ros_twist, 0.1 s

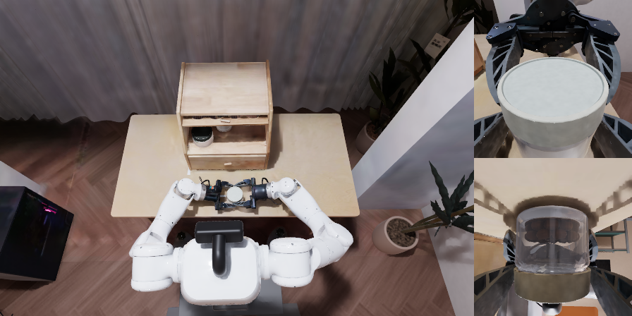R 359 -44 66, 7 94 -34, -100 7 0, 78. L 359 -40 21, -5 -92 -39, -100 5 0, 77. Camera -120 -49 1350, 46 -1 -89, -3 -100 -1

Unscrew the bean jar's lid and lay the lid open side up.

right_twist: {linear: {x: 0.001, y: 0.000, z: 0.000}, angular: {x: -0.02, y: -0.01, z: 0.78}}
right_gripper: {position: 0.038}
left_twist: {linear: {x: 0.000, y: 0.000, z: 0.000}, angular: {x: 0.00, y: 0.00, z: 0.00}}
left_gripper: {position: 0.036}
